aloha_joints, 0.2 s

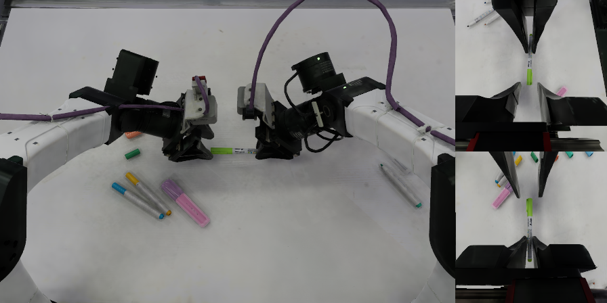R joints 23 109 73 -30 -44 -54, 331 -54 79, -3 75 -66, 100 -4 -8, 10. L joints -21 107 67 -19 55 51, 335 45 94, -1 -86 -51, -100 -1 4, 42. Camera 4 1 802, 41 1 -91, 1 -100 -1
[-0.368, 1.872, 1.171, -0.333, 0.954, 0.884, 0.45, 0.403, 1.906, 1.273, -0.531, -0.771, -0.943, 0.11]

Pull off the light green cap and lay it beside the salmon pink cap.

[-0.387, 1.894, 1.202, -0.270, 0.934, 0.830, 0.46, 0.386, 1.925, 1.345, -0.545, -0.832, -1.016, 0.00]
